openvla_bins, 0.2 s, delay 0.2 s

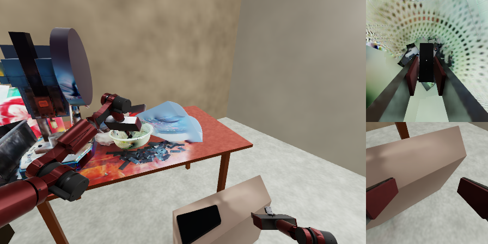R 411 485 822, -2 30 95, 100 1 1, 92. L -293 67 886, 4 54 84, 99 5 -9, 22. Base. Camera 505, 1 -91 -41

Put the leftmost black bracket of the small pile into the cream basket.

128 128 128 128 128 128 254 128 136 134 127 128 128 105 128 128 128
